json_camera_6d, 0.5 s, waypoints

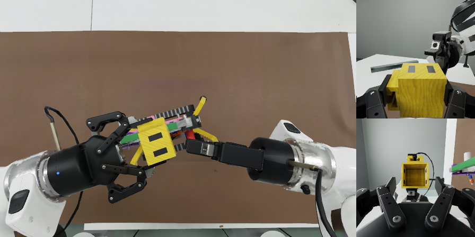R 18 46 315, -98 -19 2, 0 11 99, 72. L -37 37 306, 94 -33 4, 33 94 -11, 68. Camera 748, 0 -11 -99
{"right": {"position": [0.018, 0.046, 0.315], "rotation": [0.188, -0.976, 0.112, -0.002, 0.114, 0.994], "gripper": 0.072}, "left": {"position": [-0.037, 0.037, 0.306], "rotation": [0.000, -0.117, -0.993, 0.331, 0.937, -0.110], "gripper": 0.068}}

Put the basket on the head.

{"right": {"position": [0.019, 0.049, 0.315], "rotation": [0.185, -0.976, 0.112, -0.002, 0.114, 0.993], "gripper": 0.071}, "left": {"position": [-0.039, 0.037, 0.307], "rotation": [0.000, -0.115, -0.993, 0.335, 0.936, -0.109], "gripper": 0.028}}
